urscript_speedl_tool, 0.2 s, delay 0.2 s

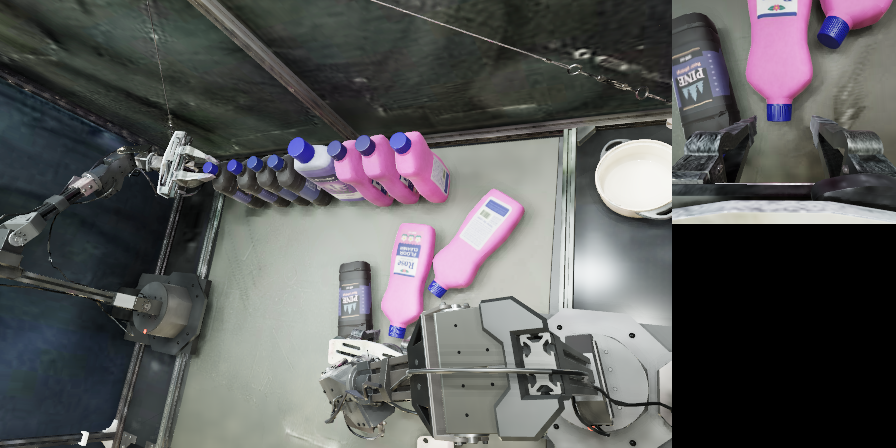R -337 767 79, -4 93 36, 96 14 -26, 54. L -693 629 449, 91 38 -19, -20 -1 -98, 26. Camera 823, -48 81 34, 86 51 0

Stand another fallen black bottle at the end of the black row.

speedl(in_tool([0.002, 0.002, -0.003, 0.00, 0.00, 0.00]), a=5) # right
rq_move(0) # right
speedl(in_tool([0.000, 0.000, 0.000, 0.00, 0.00, 0.00]), a=5) # left
rq_move(255) # left
